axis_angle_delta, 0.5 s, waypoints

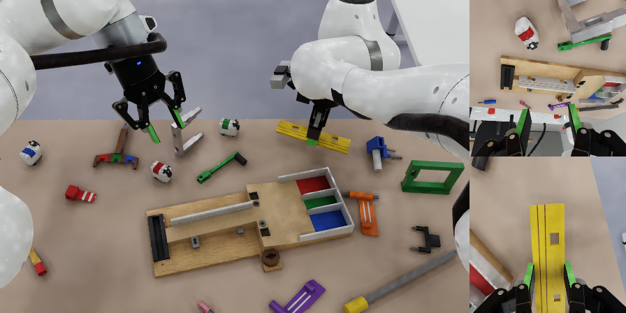R 661 -144 58, -3 6 -100, 93 -36 -5, 41. L 575 170 174, -38 -36 -85, 60 -80 7, 53. Camera -13 47 836, 62 -1 -79, -2 -100 0

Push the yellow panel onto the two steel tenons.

right position: -9.6 6.8 5.7; rotation: 0.89 0.31 -0.34 21.7; gripper: 0.1
left position: -3.7 -1.7 1.9; rotation: -0.19 -0.61 -0.77 45.3; gripper: 4.4
